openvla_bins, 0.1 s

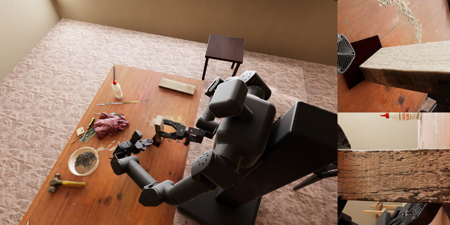R -59 90 1155, -96 -23 15, -28 80 -53, 62. L -115 189 1247, 61 -9 78, 63 66 -42, 0. Camera 1167, -1 -55 -84

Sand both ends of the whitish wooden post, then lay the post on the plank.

126 130 127 128 128 128 51 128 128 128 128 128 128 0
